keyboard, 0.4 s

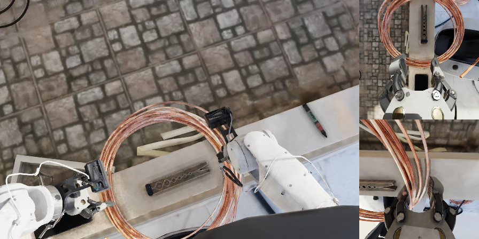R 142 1182 212, -10 98 19, 92 2 38, 44. L -183 1056 92, 63 74 25, 37 0 -93, 60. Camera 1203, 0 97 25, 100 0 0

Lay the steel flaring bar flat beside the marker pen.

R> r1 w1 z44 L> a32 r17 s5
